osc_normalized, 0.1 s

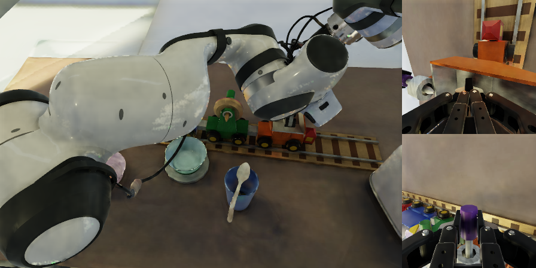R 698 -177 168, 3 57 -82, -9 -81 -57, 20. L 573 -166 133, 47 -3 -88, -88 7 -47, 1. Camera 9 2 705, 63 8 -77, 9 -100 -3

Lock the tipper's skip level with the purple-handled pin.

[-0.016, 0.001, 0.000, 0.000, 0.000, 0.000, 1.00, 0.000, 0.000, 0.000, 0.000, 0.000, 0.000, 1.00]
